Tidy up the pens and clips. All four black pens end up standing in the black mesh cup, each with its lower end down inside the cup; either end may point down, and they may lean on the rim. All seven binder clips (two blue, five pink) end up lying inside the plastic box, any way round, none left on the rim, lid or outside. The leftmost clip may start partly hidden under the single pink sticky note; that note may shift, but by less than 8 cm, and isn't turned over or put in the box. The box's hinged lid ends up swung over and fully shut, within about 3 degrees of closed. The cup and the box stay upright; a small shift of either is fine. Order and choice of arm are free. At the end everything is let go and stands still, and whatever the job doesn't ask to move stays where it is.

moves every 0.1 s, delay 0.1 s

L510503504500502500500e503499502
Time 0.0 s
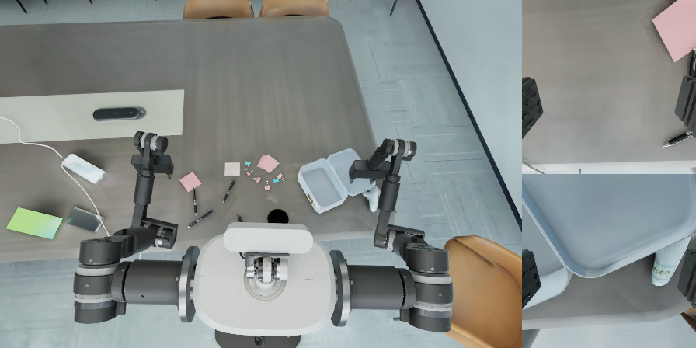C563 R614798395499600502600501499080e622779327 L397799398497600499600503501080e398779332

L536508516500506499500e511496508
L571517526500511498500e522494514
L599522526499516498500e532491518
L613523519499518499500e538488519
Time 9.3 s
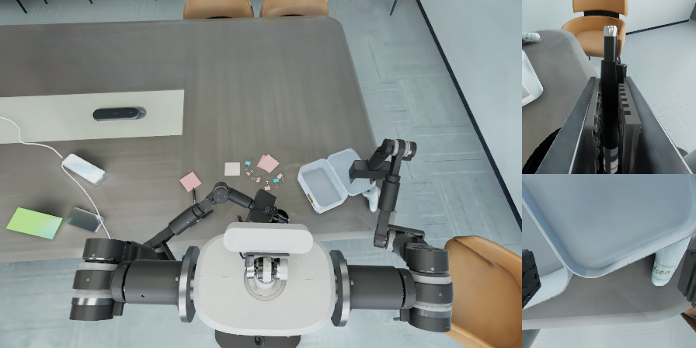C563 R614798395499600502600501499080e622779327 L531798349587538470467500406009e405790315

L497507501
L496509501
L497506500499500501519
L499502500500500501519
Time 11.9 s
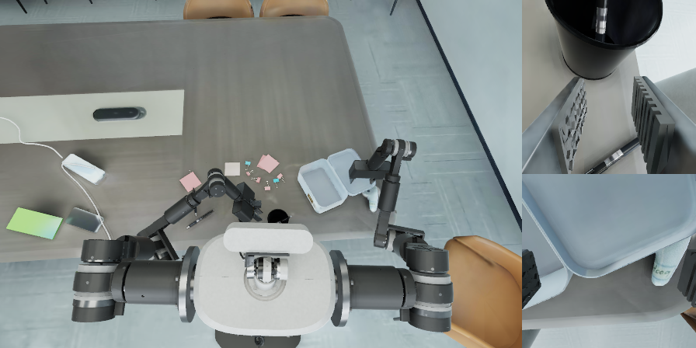C563 R614798395499600502600501499080e622779327 L501809358552582476499472404027e403784326

L416531519498478537500e494499501
L417520517500477535500e494499502
L424509513501477531500e494499501
L436501509502480526500e496499501
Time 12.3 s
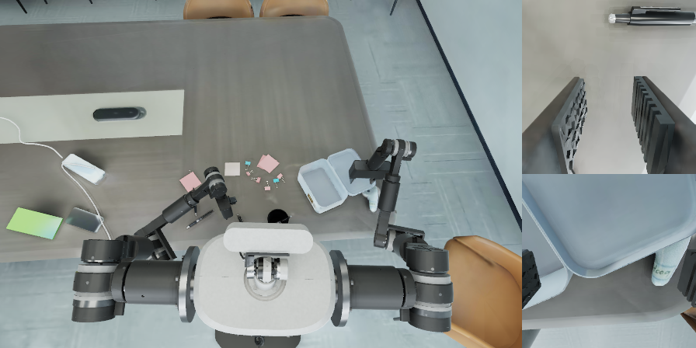C563 R614798395499600502600501499080e622779327 L465821366507598484545483412027e400784326

L453497505503485519500e497499501
L473498502502491511500e498500500
L490499501500497504500e499500501
hold
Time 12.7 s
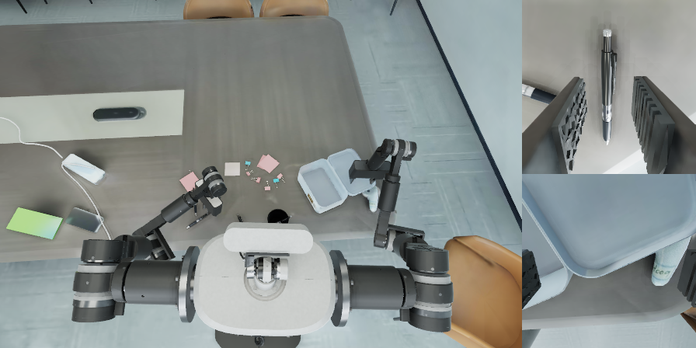C563 R614798395499600502600501499080e622779327 L447821369485598486563499422027e399784327

hold
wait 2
L499505499
L498509498
L497510497500501500500
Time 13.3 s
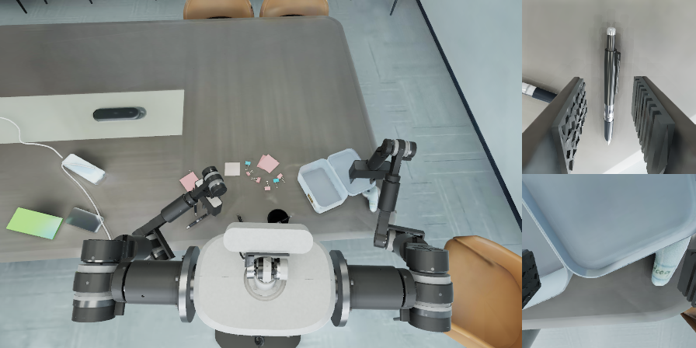C563 R614798395499600502600501499080e622779327 L447822369485598486563499423027e398784327

L496511497
L496511498
L497511498500501501500e501505491
L497511498e502505491
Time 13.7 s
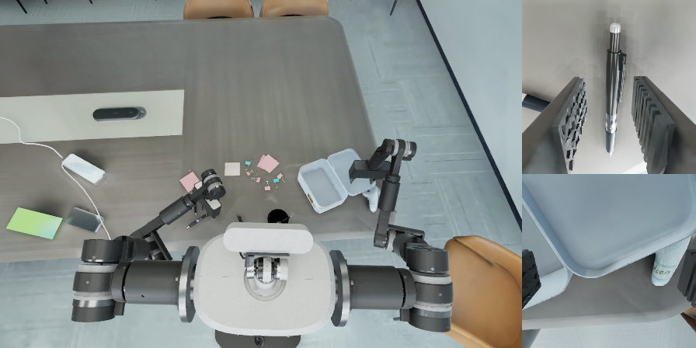C563 R614798395499600502600501499080e622779327 L445826368484598487563500422027e396785325

L498511496
L498509497
L499508498
L499505499
